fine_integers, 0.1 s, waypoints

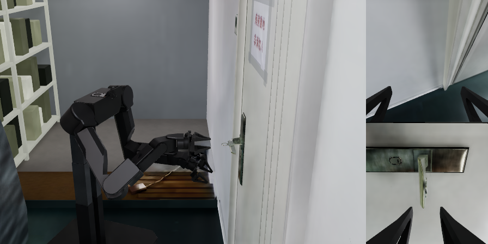R 694 -58 1048, 94 34 0, 0 1 100, 39. L 602 284 697, 84 10 -53, 1 -99 -16, 99. Camera 1153 -1666 1759, -32 88 -34, 94 34 0
69414,-5795,104785,10148,14646,14565,3920,60179,28440,69656,-26278,951,-14361,9921

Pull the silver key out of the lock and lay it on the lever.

69436,-6055,104813,10249,14632,14586,4086,60361,28521,69863,-26277,948,-14360,9921
